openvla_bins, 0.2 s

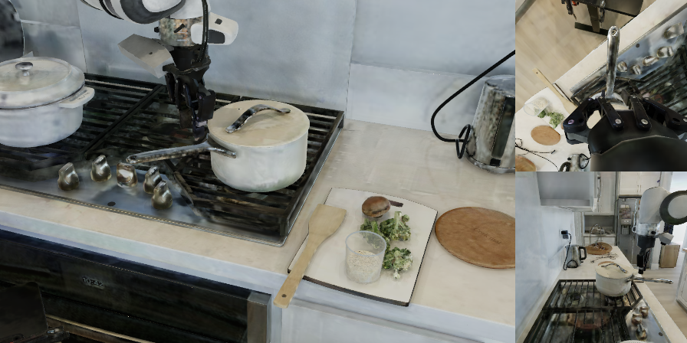R -122 -83 1137, 0 85 53, -58 -43 69, 41. Camera 724, 0 -85 -53

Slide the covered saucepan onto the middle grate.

128 130 129 128 127 128 121
